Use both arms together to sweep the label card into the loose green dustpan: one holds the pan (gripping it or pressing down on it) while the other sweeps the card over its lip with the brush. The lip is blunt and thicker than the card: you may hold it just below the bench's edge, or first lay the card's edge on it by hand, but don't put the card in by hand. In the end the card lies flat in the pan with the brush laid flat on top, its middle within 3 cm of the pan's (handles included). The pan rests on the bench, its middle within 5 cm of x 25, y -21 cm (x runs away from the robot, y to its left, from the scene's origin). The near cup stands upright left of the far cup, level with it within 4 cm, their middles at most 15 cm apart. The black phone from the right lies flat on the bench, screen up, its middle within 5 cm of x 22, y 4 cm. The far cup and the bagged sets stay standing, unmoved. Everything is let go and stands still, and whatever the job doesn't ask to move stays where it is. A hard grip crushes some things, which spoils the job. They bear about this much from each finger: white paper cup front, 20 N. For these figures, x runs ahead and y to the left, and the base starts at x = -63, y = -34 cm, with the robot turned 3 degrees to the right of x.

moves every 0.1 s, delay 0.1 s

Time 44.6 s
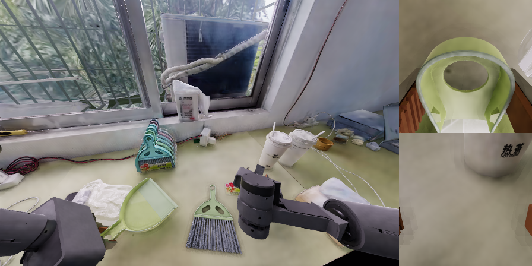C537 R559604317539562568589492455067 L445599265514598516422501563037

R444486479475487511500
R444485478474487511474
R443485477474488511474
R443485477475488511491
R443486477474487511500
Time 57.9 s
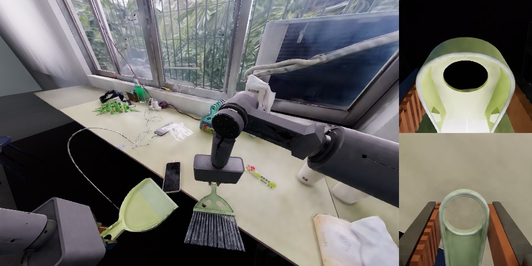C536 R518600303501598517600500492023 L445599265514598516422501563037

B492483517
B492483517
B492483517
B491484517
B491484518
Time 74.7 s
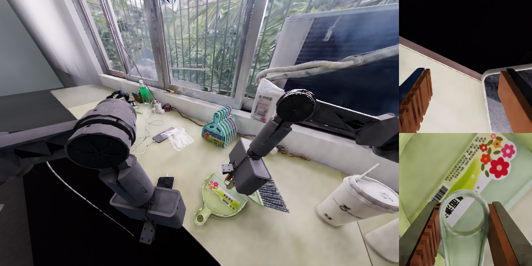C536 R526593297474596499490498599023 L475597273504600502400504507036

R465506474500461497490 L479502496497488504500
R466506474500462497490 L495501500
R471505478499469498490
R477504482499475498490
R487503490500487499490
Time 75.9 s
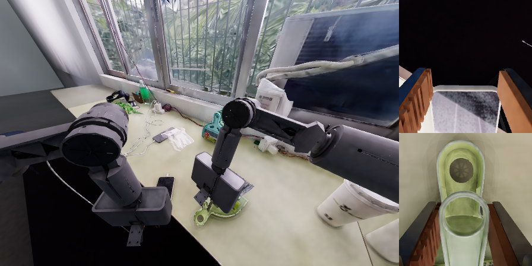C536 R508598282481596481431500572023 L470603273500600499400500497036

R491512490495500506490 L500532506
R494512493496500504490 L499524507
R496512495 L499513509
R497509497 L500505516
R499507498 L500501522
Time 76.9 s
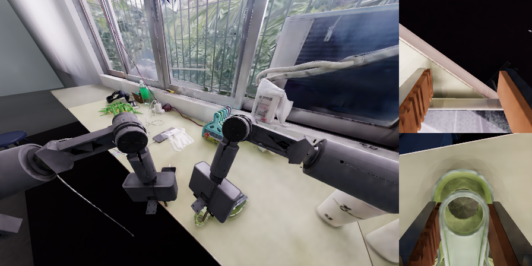C536 R506604280476594477431500572023 L469611293500600499400500497036

L500500532
L500500526
L500500520
L501500510
L501500503
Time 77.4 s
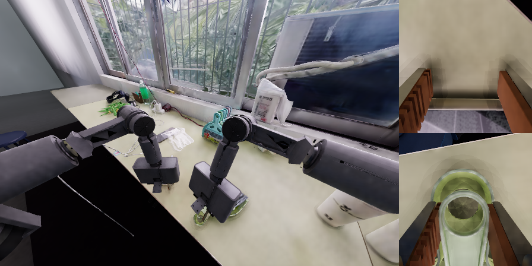C536 R506604280476594477431500572023 L469612305500600499400500497036

hold
hold
hold
R501500500500500500514 L500499495
L500497491
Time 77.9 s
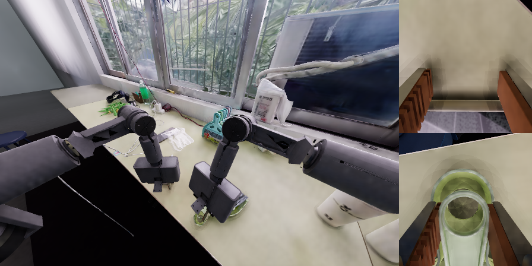C536 R506604280476594477431500572028 L469612305500600499400500497036

R500500500500500500508 L500486491
L500475492
R500496500 L500468494
R500493500 L500465495
R500484500 L500470496
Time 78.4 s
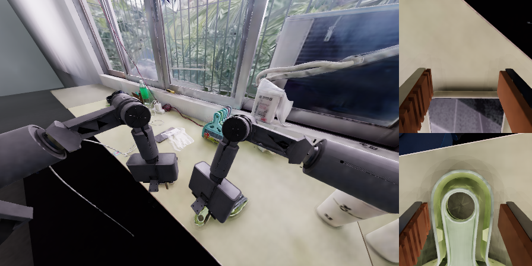C536 R506602280476594477431500572037 L469598300500600499400500497036

R501474500501500499500 L500476497
R501466501505500495500 L501488499
R501463501508500492500 L501497500
R500467500507499493500
R500473500506499494500
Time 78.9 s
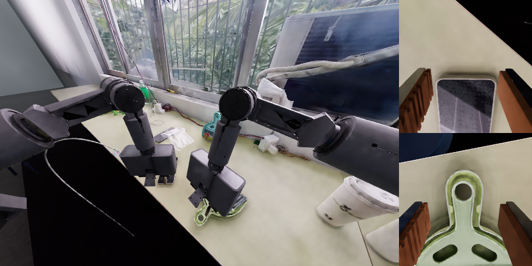C536 R506587280484598485431500572037 L469593300500600500400500497036

R499486500503500497500
R499496500
hold
hold
hold
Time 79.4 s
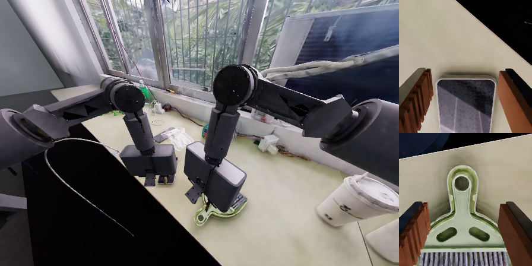C536 R506583280487598488431500572037 L469593300500600500400500497036

hold
hold
hold
hold
hold
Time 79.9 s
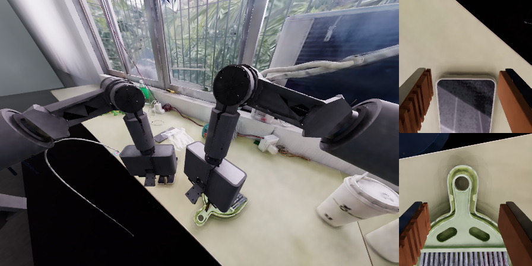C536 R506583280487598488431500572037 L469593300500600500400500497036

hold
hold
hold
hold
hold
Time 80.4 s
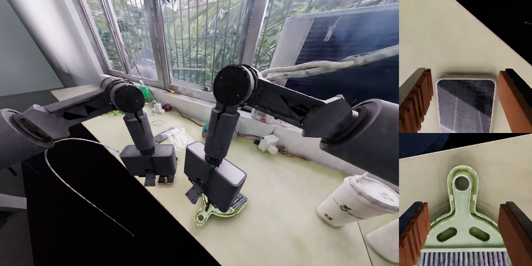C536 R506583280487598488431500572037 L469593300500600500400500497036

done
